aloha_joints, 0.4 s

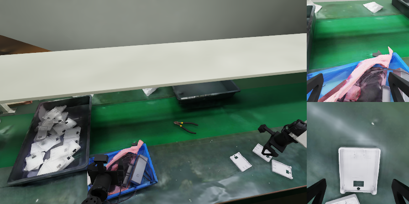R joints -25 -60 40 67 -10 -39 54, 563 -556 54, 13 12 -99, 64 -77 -1, 88. L joints -31 3 3 -126 4 27 1, 441 242 180, 92 -1 -38, -1 -100 0, 89. Torso joints -240. Base. Camera 156 60 808, 71 0 -70, -1 -100 0
[-0.549, 0.054, 0.047, -2.196, 0.062, 0.471, 0.021, 0.99, -0.440, -1.040, 0.702, 1.175, -0.169, -0.684, 0.949, 0.98, -0.240, 0.000, 0.000, 0.000]

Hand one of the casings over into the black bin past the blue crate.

[-0.549, 0.054, 0.047, -2.196, 0.062, 0.471, 0.021, 0.99, -0.451, -1.030, 0.709, 1.149, -0.171, -0.684, 0.939, 1.00, -0.240, 0.000, 0.000, 0.000]
